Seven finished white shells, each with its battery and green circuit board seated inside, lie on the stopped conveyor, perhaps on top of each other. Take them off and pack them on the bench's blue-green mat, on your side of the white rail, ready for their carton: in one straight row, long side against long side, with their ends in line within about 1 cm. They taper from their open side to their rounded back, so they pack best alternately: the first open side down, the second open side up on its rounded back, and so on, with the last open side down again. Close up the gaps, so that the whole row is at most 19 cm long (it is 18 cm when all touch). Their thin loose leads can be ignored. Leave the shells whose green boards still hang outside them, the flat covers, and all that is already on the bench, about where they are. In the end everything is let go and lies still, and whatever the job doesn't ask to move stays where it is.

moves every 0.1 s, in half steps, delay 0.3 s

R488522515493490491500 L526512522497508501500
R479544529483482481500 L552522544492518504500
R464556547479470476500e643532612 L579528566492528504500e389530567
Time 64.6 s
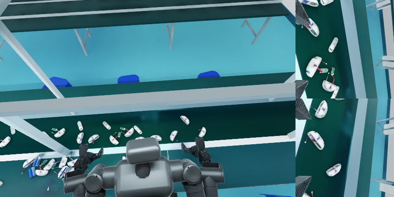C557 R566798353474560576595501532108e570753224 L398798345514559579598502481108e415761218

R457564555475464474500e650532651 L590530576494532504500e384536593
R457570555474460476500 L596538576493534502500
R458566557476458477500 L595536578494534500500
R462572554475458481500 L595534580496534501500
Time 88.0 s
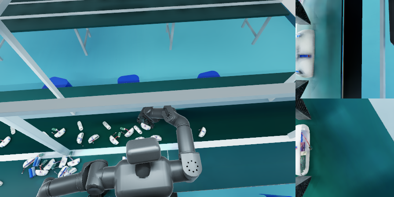C557 R488850400501600500590499457108e536731359 L404849292496570571400499495108e362742262

R500484500 L500482494
R499470502 L500468487
R501444504 L500446475
R501426504 L501430466
R523432489490494503500 L484444498492488497500
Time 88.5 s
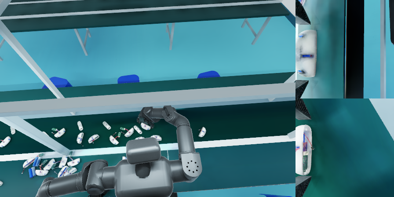C557 R487848400501600500590499457108e538728360 L404846291496570572400499495108e361739262

R548446472480488503500 L466462535486476493500
R580460458471488505500 L452472574486466491500
R596468445468486508500 L444478593486460491500
R608478441467486510500 L444480603489458490500
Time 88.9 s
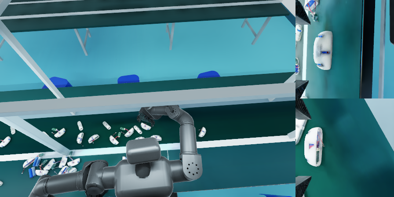C557 R492835396500600492592497462108e545720360 L401835291491574567401501486108e359730266

R607482438465484509500 L446482604490458492500
R606486440465486509500 L447484607493458495500
R607490438466488511500 L450486612495458496500
R594494444471490511500 L447488613498456499500
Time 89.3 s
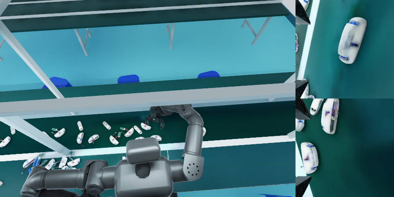C557 R511829383497595467597495475108e559720359 L387834309476582552411502455108e357718273

R582498453474490508500 L449484615499458502500
R559500464480492508500 L447490613501458503500
R545504474487496506500 L442490617504456506500
R526504486493500502500 L440494615506454508500
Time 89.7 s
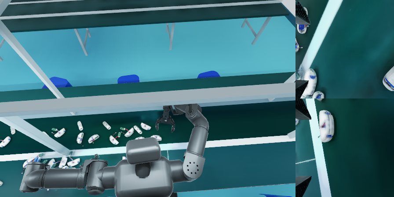C557 R531826371494584446599499487108e567726356 L374833331459585534434498425108e357719277

R510504495 L440494615507456509500
R503502497 L438500610509456510500
L435502606509454512500
L445506591508460513500
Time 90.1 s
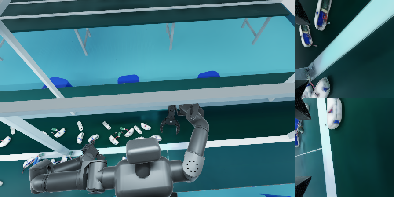C557 R535826368493581442599500487108e569730355 L363833349447582521458496409108e359733279

L450506580508468513500
L464512555506476508500
L470514536504482506500
L484510516502490505500
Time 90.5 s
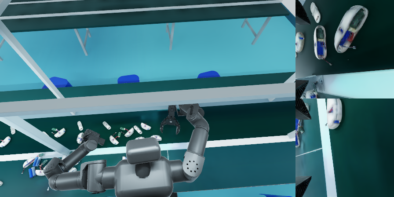C557 R535826368493581442599500487108e569730355 L351834368435575508485498401108e366754286

L495504502
hold
hold
hold
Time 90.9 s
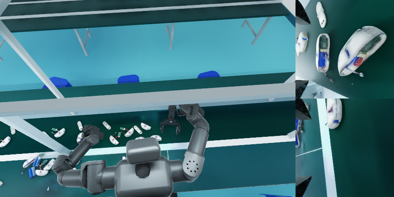C557 R536827368493581442599500487108e569730355 L347836372432573505493501400108e371761292

L490528499
L479556499
L480558495
L483546494
L491530497
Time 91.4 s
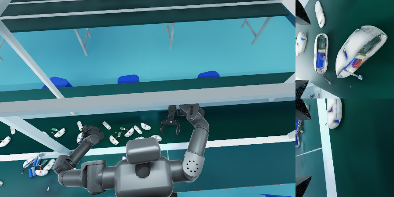C557 R536827368493581442599500487108e569730355 L345841373432573506493501400108e373762292

L494520498
L498512499500500500473
L500504500500500500473
L502502501500502500477
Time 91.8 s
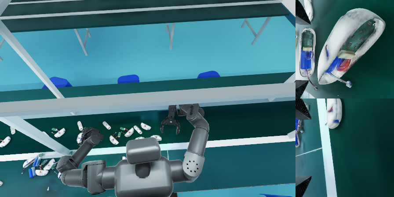C557 R536827368493581442599500487108e569730355 L343848372432573505494500400107e375765293

L500502500500502500486
L500500500500500500486
L501500498498500499486
hold
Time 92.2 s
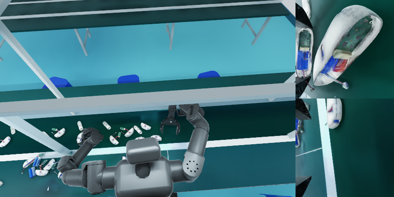C557 R536827368493581442599500487108e569730355 L343849372432573505493501400096e376766293

hold
L498486499
L498472499
L499444502
L499424502
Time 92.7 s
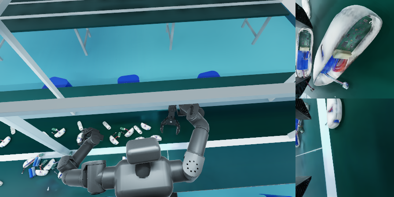C557 R536827368493581442599500487108e569730355 L343848372432573504493500400096e375765293

L513436488489508494490
L526458469478514490490
L542472447469518485490
L551476435462522480490
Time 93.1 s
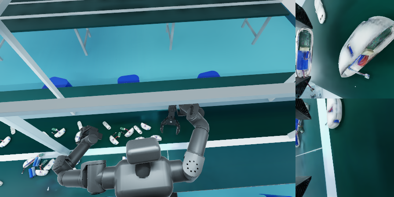C557 R536827368493581442599500487108e569730355 L344836370434575503492496400096e370758290

L552480431462524480490
L551482433465524479490
L554486432464526477490
L552484431466526477490
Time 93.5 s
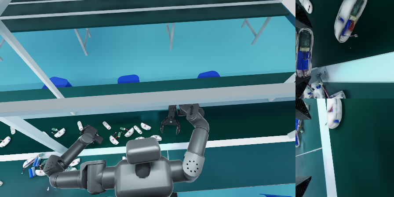C557 R536827368493581442599500487108e569730355 L354832357444582491475473407096e364749287

L550486431466526475490
L551490429467526473490
L550492431470524472490
L553492429470526472490
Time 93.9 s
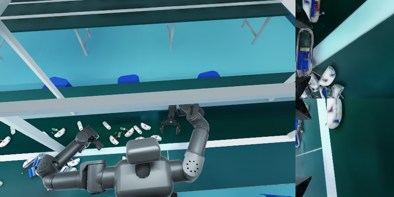C557 R536827368493581442599500487108e569730355 L366830342457587477452457424096e360741284

L551492429472526471490e494478500
L553494429473526469490e496482501
L550496431473526469490
L553498429473526467490
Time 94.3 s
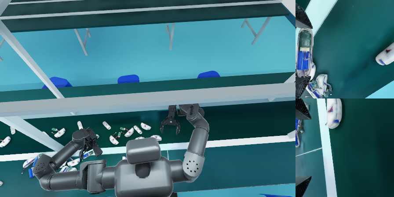C557 R536827368493581442599500487108e569730355 L379829324473588462427455448096e359737283

L553500429476524466490
L553502428477524464490
L554506426477524462490
L556508426478524460490
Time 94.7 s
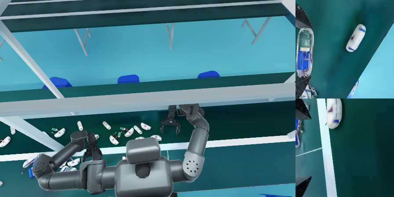C557 R536827368493581442599500487108e569730355 L390828309486585449410468471096e359737283

L549510434480520465490
L543512445483516471490
L530514462489512477490
L519518475493508483490e506516513
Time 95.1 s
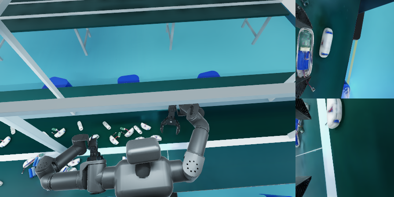C557 R536827368493581442599500487108e569730355 L400829297498580440401488488096e360741283

L508512488496504492490e502504511
hold
hold
hold
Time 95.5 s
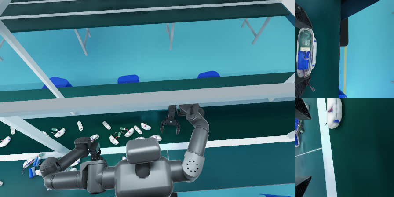C557 R536827368493581442599500487108e569730355 L405832290504575434400500495096e362745284

hold
L495532507506500500490
L494564511515498501490
L499556502508498501490
L501538496
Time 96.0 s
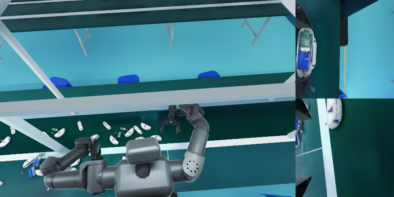C557 R536827368493581442599500487108e569730355 L404835291503577436400500495096e362746285

L501526496
L501516496
L501508496
L503504499
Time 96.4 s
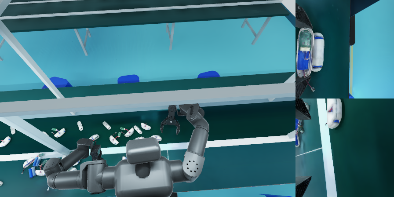C557 R536827368493581442599500487108e569730355 L404844291503579439400500495096e364750285

L501502498501500498514
L501502498501500498513
L500500500500500500510
L500500500500500500505
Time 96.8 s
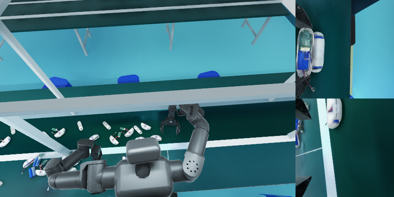C557 R536827368493581442599500487108e569730355 L404845291504579439400500495097e365751285

hold
hold
hold
hold
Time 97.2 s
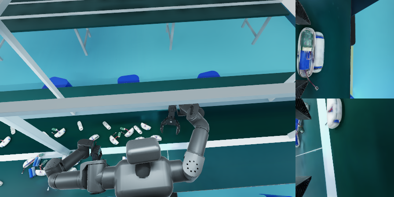C557 R536827368493581442599500487108e569730355 L404845291504579439400500495108e364751285

L500498500
L499496502
L498482506
L499470510
L497448520
L497430527
L517446548512504496500
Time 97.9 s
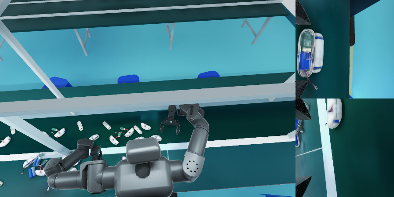C557 R536827368493581442599500487108e569730355 L404842292504579439400501494108e364749285

L541468565524506492500
L566480585532508488500
L577486599537510485500
L588490605540510484500
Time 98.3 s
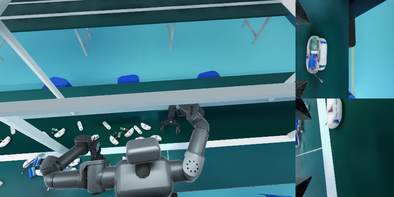C557 R536827368493581442599500487108e569730355 L408832300505583445400504496108e362746286

L585492607541510487500
L588494605541510487500
L589496603539512486500
L589496603538512488500
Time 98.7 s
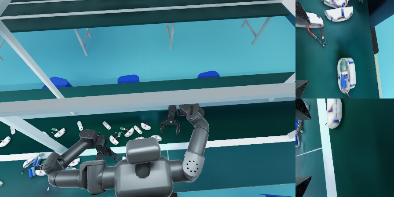C557 R536827368493581442599500487108e569730355 L424830321511594469401513506108e365751291

L589496603540512489500
L589496602539512491500
L588498599539510491500
L589498602539510491500
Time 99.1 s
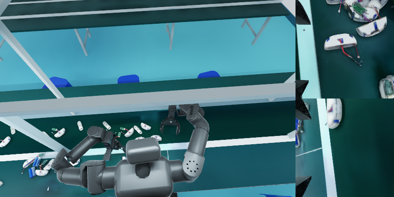C557 R536827368493581442599500487108e569730355 L441831343517598496403517518108e373760297

L586500598539512492500
L588502599540512495500
L586502598540510495500
L589506595538510494500
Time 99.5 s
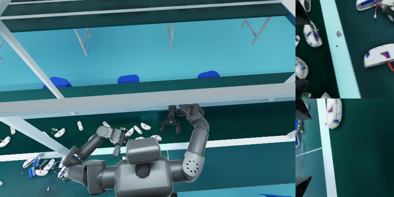C557 R536827368493581442599500487108e569730355 L459831364523595523406515531108e384770304

L587508595537510496500
L578510580533508497500
L565512568529506497500
L547518548522504499500
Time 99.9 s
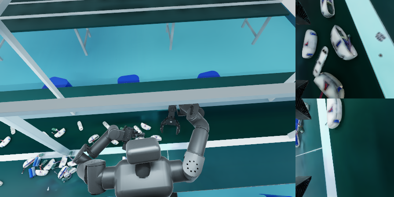C557 R536827368493581442599500487108e569730355 L476833386528583548409507541108e395776308

L535520534515504501500
L518512515508502501500
L508502503
hold
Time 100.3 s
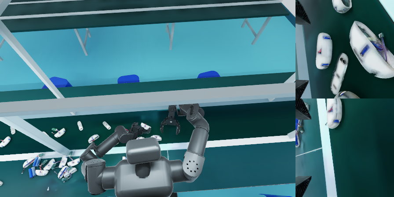C557 R536827368493581442599500487108e569730355 L486836397530574560410501544108e401778311

hold
hold
hold
hold
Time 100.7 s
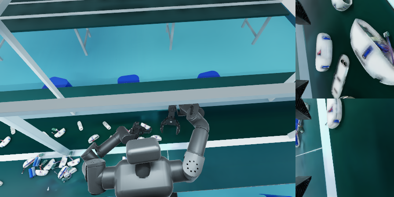C557 R536827368493581442599500487108e569730355 L487836397530573561410500544108e403779312

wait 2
L502528507499504502500
L504554514497508501500
L504558514
L503544516
L507530511
L504520508
L503508503500500500473
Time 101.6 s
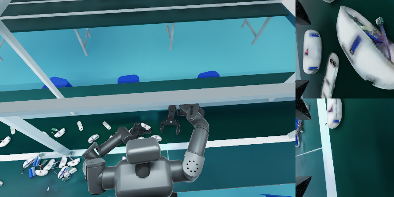C557 R536827368493581442599500487108e569730355 L488847400532574559412500547108e404779313

L501502503500500500473
L501500503500500500478
L499500502500500500487
L499500502500500500487
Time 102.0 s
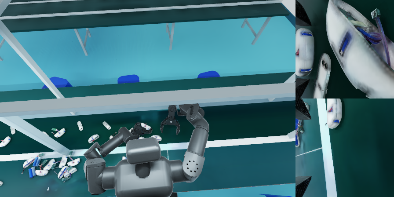C557 R536827368493581442599500487108e569730355 L488848401532574559412500547095e406779313

L499500502500500500487
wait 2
L500486500
L500472500
L501442503
L499420504
L478424484488498498490
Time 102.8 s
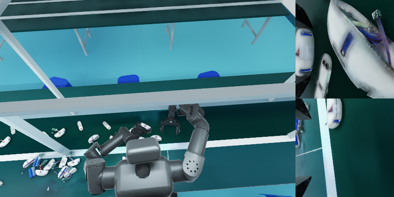C557 R536827368493581442599500487108e569730355 L489846400532574559412500548096e405778314

L459440460475496500490
L430456439465492503490e477492494
L420464421459492502490
L410478413454490503490
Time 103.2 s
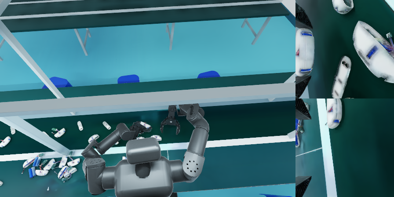C557 R536827368493581442599500487108e569730355 L483833393531582548411507545096e401776315

L410486413454490503490
L408492412456490506490
L406494412455490507490
L407498408454490509490
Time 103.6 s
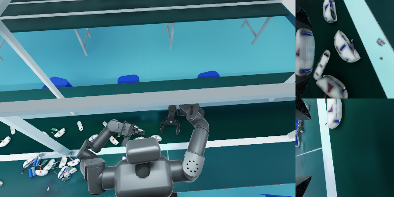C557 R536827368493581442599500487108e569730355 L469828376528593523409518537096e395772314

L407500408454490511490
L408502406454492511490
L408504406455492514490
L407506403454490516490
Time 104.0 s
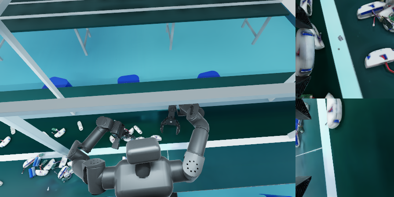C557 R536827368493581442599500487108e569730355 L450827356523597492406524523096e384765311

L409506402454490516490e458450487
L409508402454492516490e464452489
L407508403456492516490
L409514402455492518490
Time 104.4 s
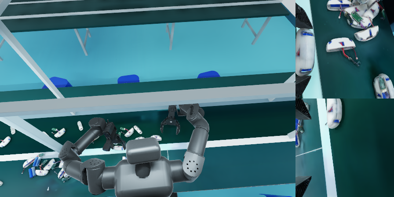C557 R536827368493581442599500487108e569730355 L432828336515591461403520509096e375757308

L411518403454494518490
L424522414459494515490
L435524426466494513490e502496507
L454526450475498510490e509500518
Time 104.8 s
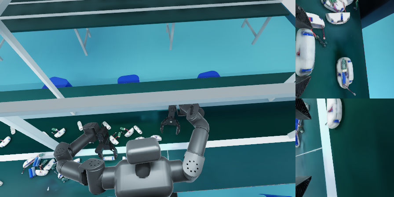C557 R536827368493581442599500487108e569730355 L414830316508575434401510499096e371752306

L468528470481500510490
L489516488490500505490
L498504495
hold
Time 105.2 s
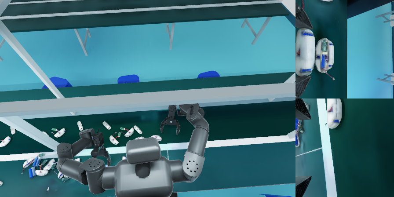C557 R536827368493581442599500487108e569730355 L404836305504561421400500495096e372753307

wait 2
L498526480
L496552464
L498554459
L503544467
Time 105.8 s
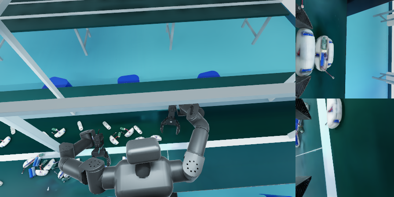C557 R536827368493581442599500487108e569730355 L404838304504560420400500495096e374756308

L504530478e506502508
L503518484e502492513
L494508494
L498504493
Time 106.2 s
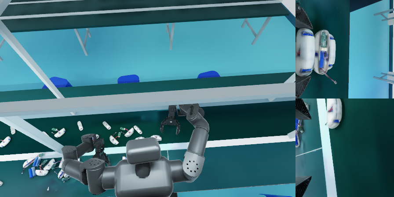C557 R536827368493581442599500487108e569730355 L404847296505559420400501494096e376760307

L500502494
L499500496
L499500496500500500514
L499500497502500501514
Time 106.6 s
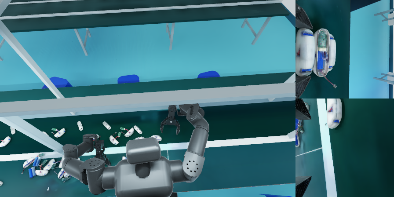C557 R536827368493581442599500487108e569730355 L404848296504560420400500495096e377759308

L499500497500498500511
L498500499500498500506
hold
hold
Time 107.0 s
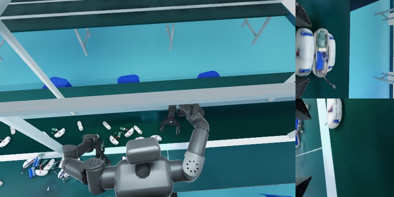C557 R536827368493581442599500487108e569730355 L404848295504560420400500495107e376759308

hold
hold
L500498500
L499496502
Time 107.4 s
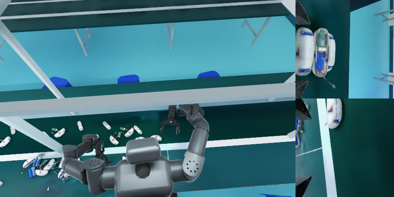C557 R536827368493581442599500487108e569730355 L403848295504560420400500495108e376759308

L499484508e493480514
L498470516e488470517
L496446530
L496428537
L516436546516500503500
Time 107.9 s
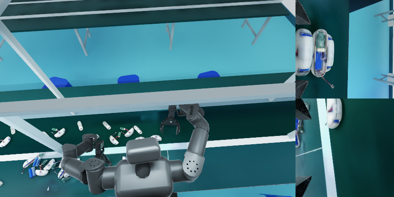C557 R536827368493581442599500487108e569730355 L404844297505560420400500494108e374754308

L537452551530500506500
L567460568542498506500e470442487
L586468579548498508500e480454495
L593476584550498509500
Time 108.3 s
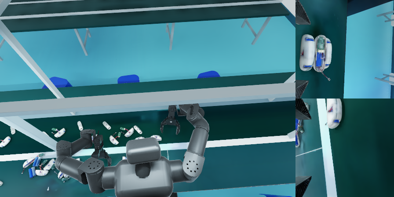C557 R536827368493581442599500487108e569730355 L407834304503567426400497494108e369746308

L597482579549496507500
L595486578549496507500
L597490579549498507500
L602494576549498507500
